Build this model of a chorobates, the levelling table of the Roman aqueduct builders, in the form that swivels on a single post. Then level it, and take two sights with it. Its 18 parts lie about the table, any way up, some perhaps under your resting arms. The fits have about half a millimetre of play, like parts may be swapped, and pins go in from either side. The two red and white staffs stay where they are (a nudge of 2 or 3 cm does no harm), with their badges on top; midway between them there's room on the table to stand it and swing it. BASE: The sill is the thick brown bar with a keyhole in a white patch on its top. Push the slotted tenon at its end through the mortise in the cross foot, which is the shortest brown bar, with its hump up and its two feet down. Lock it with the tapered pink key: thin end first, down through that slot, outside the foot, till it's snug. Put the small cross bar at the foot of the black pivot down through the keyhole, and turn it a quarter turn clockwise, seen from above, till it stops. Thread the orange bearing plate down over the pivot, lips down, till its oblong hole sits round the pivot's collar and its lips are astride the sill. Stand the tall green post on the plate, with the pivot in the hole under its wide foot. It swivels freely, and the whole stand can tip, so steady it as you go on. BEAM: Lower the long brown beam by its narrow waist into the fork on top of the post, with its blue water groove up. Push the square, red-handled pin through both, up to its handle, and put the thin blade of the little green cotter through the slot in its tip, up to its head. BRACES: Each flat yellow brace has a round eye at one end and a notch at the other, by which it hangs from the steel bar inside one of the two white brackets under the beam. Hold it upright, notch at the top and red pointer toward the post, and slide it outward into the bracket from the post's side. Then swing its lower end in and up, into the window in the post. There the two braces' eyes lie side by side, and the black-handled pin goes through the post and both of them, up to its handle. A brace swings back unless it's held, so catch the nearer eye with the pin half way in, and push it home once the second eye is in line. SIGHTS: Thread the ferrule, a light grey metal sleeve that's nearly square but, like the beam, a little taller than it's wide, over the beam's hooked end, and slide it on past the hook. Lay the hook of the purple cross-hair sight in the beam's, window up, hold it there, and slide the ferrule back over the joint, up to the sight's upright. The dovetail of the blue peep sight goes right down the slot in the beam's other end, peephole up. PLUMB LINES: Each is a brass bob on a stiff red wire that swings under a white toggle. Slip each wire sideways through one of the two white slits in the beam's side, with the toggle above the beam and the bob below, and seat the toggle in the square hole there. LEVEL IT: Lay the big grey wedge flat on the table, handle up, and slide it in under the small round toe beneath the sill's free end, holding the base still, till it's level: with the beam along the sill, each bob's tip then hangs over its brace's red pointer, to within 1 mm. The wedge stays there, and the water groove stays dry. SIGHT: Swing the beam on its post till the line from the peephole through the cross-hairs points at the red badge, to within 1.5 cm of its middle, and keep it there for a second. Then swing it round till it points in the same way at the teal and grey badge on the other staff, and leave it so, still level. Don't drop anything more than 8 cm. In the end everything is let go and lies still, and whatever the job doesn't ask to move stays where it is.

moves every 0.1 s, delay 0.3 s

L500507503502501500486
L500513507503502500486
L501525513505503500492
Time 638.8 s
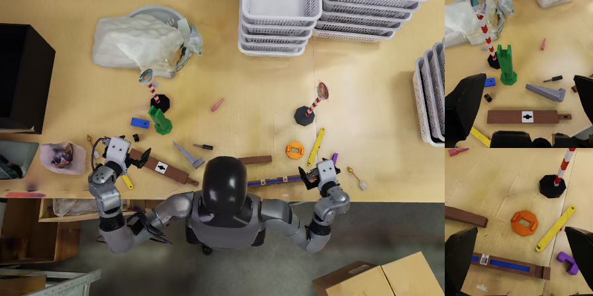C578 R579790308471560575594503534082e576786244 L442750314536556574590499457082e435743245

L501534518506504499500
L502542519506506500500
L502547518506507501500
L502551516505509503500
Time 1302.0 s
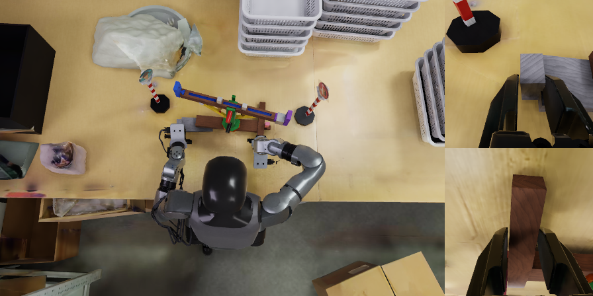C578 R539832334506596527400505504025e573764302 L461829352496549587600505502021e453805268

L523501498500506496500
L523501498500506496500
L523501498499506495500
L522501498499507495500
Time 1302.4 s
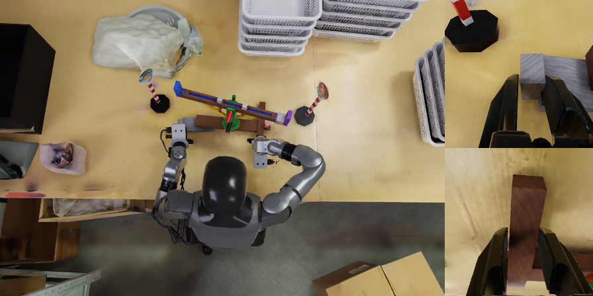C578 R539832334506596527400505504025e573764302 L462829351495549587600505503021e453805268

L521501498499507495500
L520501499499507495500
L520501498499507495500
L520501498499507495500
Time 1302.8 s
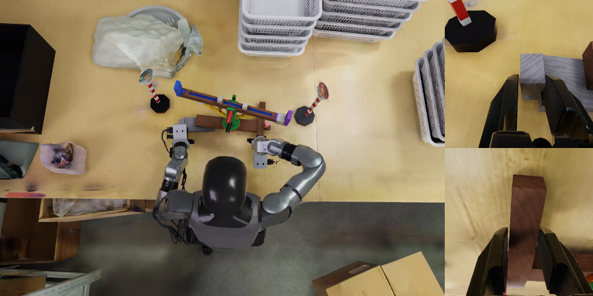C578 R539832334506596527400505504025e573764302 L463829351494548587600505503021e454806268

L520501498499507495500
L521501498499507495500
L521501498499507495500
L521501498499506495500
L520501498499506495500
L520501498499507495500
L520501499499507495500
L520501499499507495500
L518501499499506495500
R501500500 L516501499499506496500
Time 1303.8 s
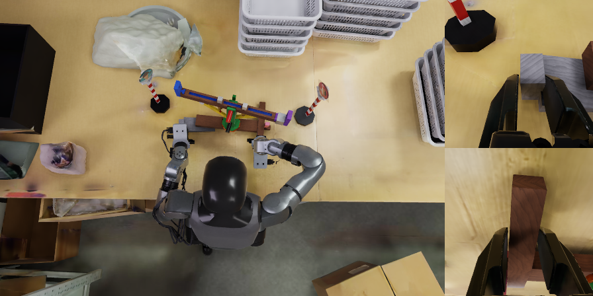C578 R539832334506596527400505504025e573764302 L463829351494549587600505504021e454806268

R502500500 L515501499499505496500
R502500500 L514501499500504496500
R502500500 L512501499500504497500
R503500500 L510501499499504498500
R503500500 L509501499499503498500
R504500500 L508501499499503498500
R504500500 L506500499500502498500
R505500500 L506500499
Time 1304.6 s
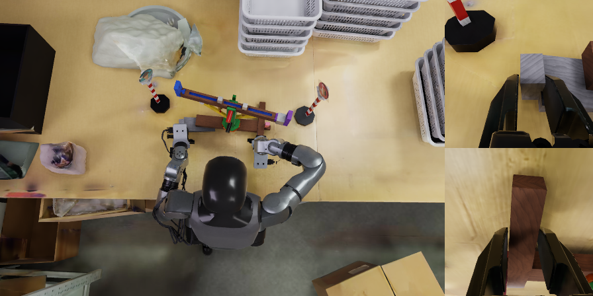C578 R539832334505596527400504504025e573764302 L464829351495549587600505503021e454806268

R504500500 L506501499
R504500499 L506501499
R504500500 L506501499
R504500500 L507501499
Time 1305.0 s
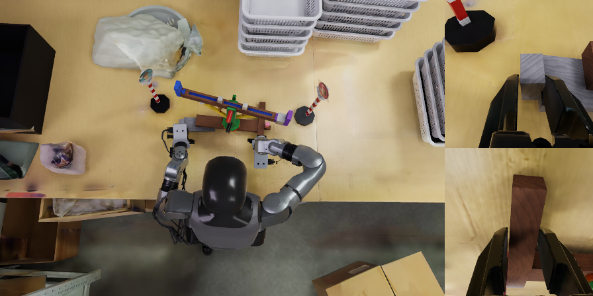C578 R539832334505596527400504504025e573764302 L464829351495549587600505503021e454806268

R505500500 L507501499
R504500500 L507501499
R504500500 L507501499
R505500500 L506501499
R504500500 L506501499
R504500500 L505501499
R505500499 L505501499
R505500500 L505501499
R504500500 L505501499
R504500500 L505501499
R505500500 L505501499
R505500500 L505501499
R504500500 L504500499
R504500500 L504500499
R505500500 L504501500
R504500500 L504501500
R504500500 L504501499
R504500500 L504501499
R505500500 L504500500
R505500500 L504500500
R504500500 L504501499
R503500500500501499518 L504500500
R501500500500500499518 L504500500
R503500502501502499511 L504501499
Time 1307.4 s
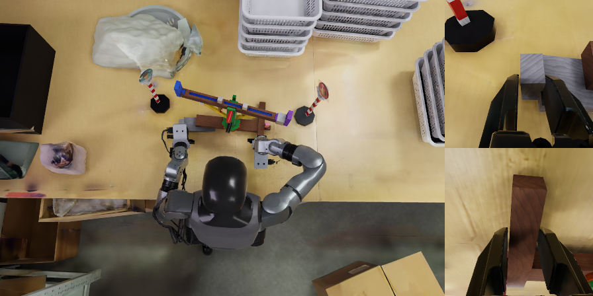C578 R539832334504596527400503504025e573764302 L464829351495548587600505503021e454806268

R505499503501502498500 L504500500
R507499503501503498500 L504500500
R507499503501503498500 L504501499
R507499504501503498500 L504500500
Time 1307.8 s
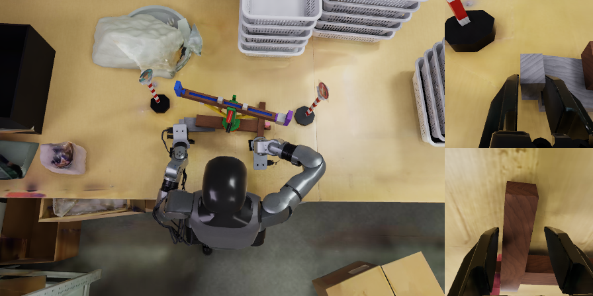C578 R538833333502597526400502501042e573764302 L464829351495548587600505503021e454806268

R507498504501503498500 L504500500
R508498504501503498500 L504501500
R508498504501503497500 L504500500
R508498504501503497500 L504501499
R508498504502503497500 L504501500
R507498504502503498500 L504500500
R507498504502502498500 L504501500
R508499504501503498500 L504501499
R509499504501503497500 L504501499
R509499504501503497500 L503500500500501500526
R509498504501503497500 L501500500500500500526
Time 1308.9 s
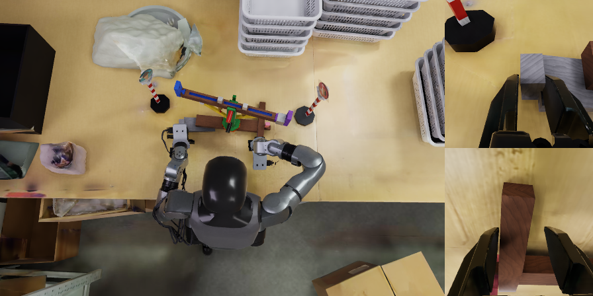C578 R537833332502597526400501501042e573764302 L464829351495548587600505503021e454806268

R508498504501503497500 L498499500500499501516
R508499504501503498500 L492497502501497501500
R508498504502503498500 L492496502502497502500
R508498504502503498500 L492496502502497502500
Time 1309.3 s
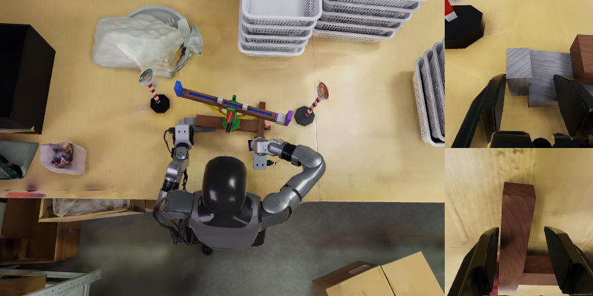C578 R537833332502597525400502501042e573764302 L467830351499550587600503499044e455806268

R508498504502503497500 L492496502502497502500
R509499505501503497500 L493496502501497502500
R509499504501503497500 L493496502501497502500
R508499504501503498500 L492496502501497502500
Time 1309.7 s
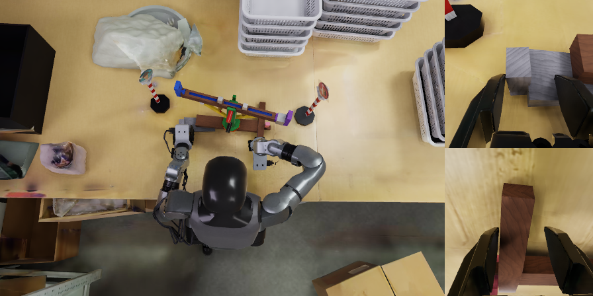C578 R537833332501597525400501501042e573764302 L467830351500550587600502499045e455806268

R508498504501503498500 L492496503502497501500
R508498504501503497500 L492496503502497501500
R508498504502502497500 L492496503502497502500
R508498505502503497500 L492496503502497502500
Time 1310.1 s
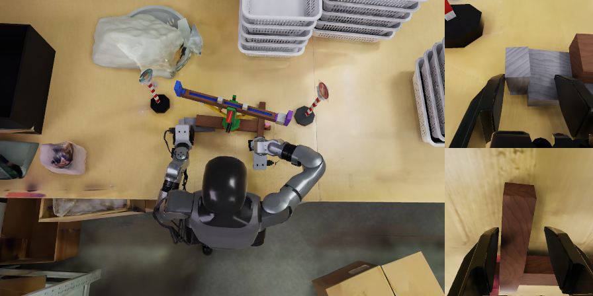C578 R537833332502597525400502501042e573764302 L467830351500550586600502499045e455806268

R508498505502503498500 L492496503502497502500
R509498504501503498500 L492496503502497502500
R509498504501503497500 L492496502502497502500
R509491502501503497500 L492493496502497502500
R509484501502503497500 L493489489501497501500
R505472497502502499500 L490481482502496502500
R501463495 L487473479504494503500
R493463492503498503500 L491471491504500502500
R487468490503495505500 L496474503503506501500
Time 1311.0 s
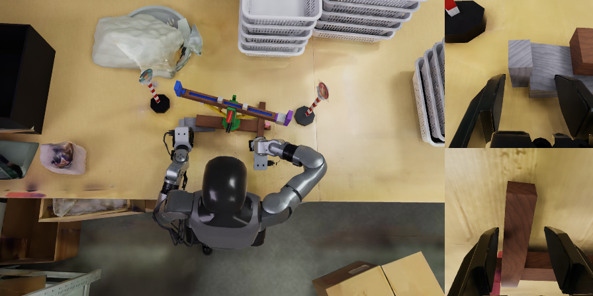C578 R538830332502597526400502501042e574762301 L466830347499551586600503500045e454805266

R481463488506491508500 L502475510501513500500
R477455488509489509500 L505474509499517500500
R474447491512486510500 L510468505498524501500
R471442494514485512500 L514464502497528501500
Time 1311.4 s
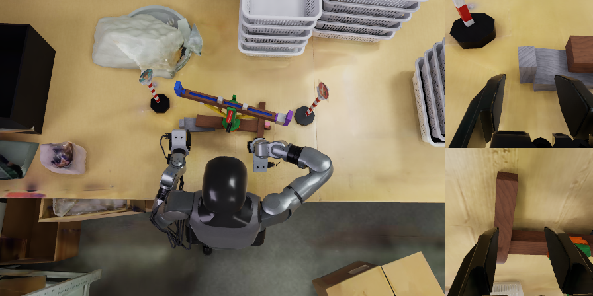C578 R533818328495596528400496495042e577756299 L465822344501550587600504496045e450803263

R473442497513486512500 L520460496497530502500
R475445497512487512500 L524457493497531501500
R481453498510490510500 L528453488497531502500
R487461499509494508500 L529450486497531502500
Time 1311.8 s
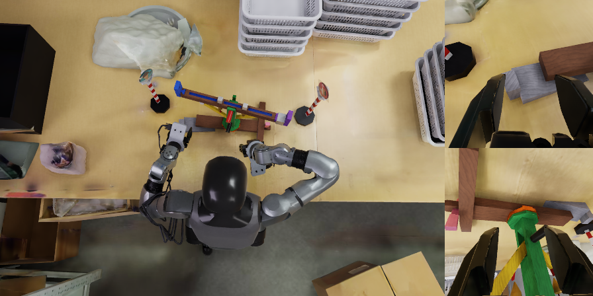C578 R523800325475589538405484474042e579749295 L470812346528553580593505465045e441797272

R493470500507497505500 L531449484498529502500e483449532
R496475501506499504500 L531450483498528501500e487444527
R499481503505501503500 L532454486498524500500
R501484503505501502500 L530457490499521498500
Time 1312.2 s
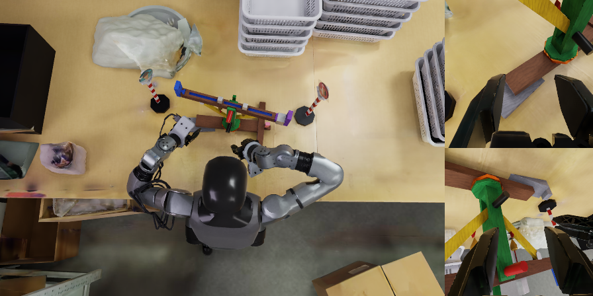C578 R515784322458580543413477457042e580743292 L481795342555557561571507430045e435785285

R502488504504502501500 L526464492499517500500
R503490505503503501500 L522467495500515501500e509468519
R504493505502504501500 L523467497500514501500e513468520
R505495506501504501500 L524467500501513500500
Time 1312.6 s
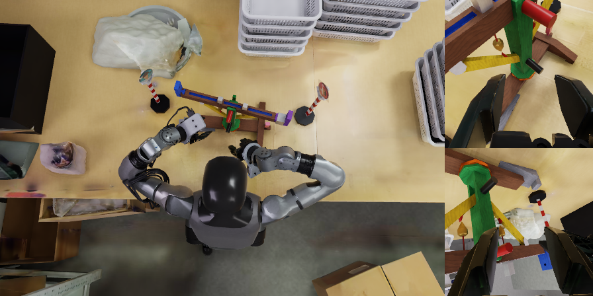C578 R513779321453576545416477452042e580741290 L493778336571558540544508411045e433768296

R505496507501504500500 L530466504502514500500
R505497507501504500500 L531466507504515501500
R505497508501505500500 L534469514505515503500e532469520
R505497508501505500500 L536473518505514503500e535470516
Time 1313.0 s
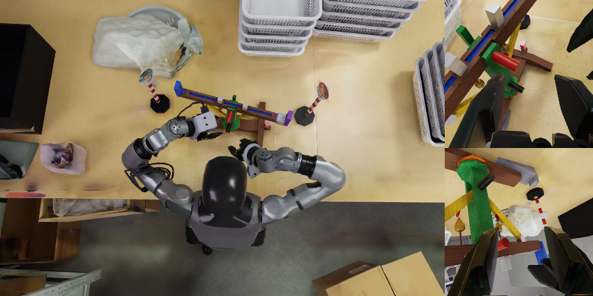C578 R512777320452575545416477451042e580741290 L504767332578559523522509403045e439757304

R505497508501505500500 L538484523505514504500
R505497507501505500500 L538493525505514504500
R504497507501505500500 L532501528505510505500
R504497507501504501500 L529505525505509504500
